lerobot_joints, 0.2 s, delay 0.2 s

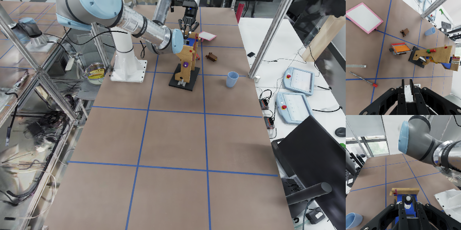R joints 34 -7 74 -163 99 154, 437 -68 372, -18 -68 -71, -97 25 0, 25. L joints -52 -82 -138 -116 -132 -81, 327 323 345, 9 -45 -89, 17 -87 46, 19. Camera 414 -1141 1008, -3 58 -82, 100 6 0
{"right_j1.pos": 34.5, "right_j2.pos": -6.8, "right_j3.pos": 73.8, "right_j4.pos": -162.8, "right_j5.pos": 98.7, "right_j6.pos": 153.9, "right_grip.pos": 29, "left_j1.pos": -51.6, "left_j2.pos": -82.3, "left_j3.pos": -137.9, "left_j4.pos": -116.4, "left_j5.pos": -132.1, "left_j6.pos": -80.8, "left_grip.pos": 21}

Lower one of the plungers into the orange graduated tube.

{"right_j1.pos": 33.7, "right_j2.pos": -8.4, "right_j3.pos": 73.1, "right_j4.pos": -160.4, "right_j5.pos": 98.9, "right_j6.pos": 154.7, "right_grip.pos": 0, "left_j1.pos": -51.6, "left_j2.pos": -82.3, "left_j3.pos": -137.9, "left_j4.pos": -116.4, "left_j5.pos": -132.1, "left_j6.pos": -80.8, "left_grip.pos": 21}
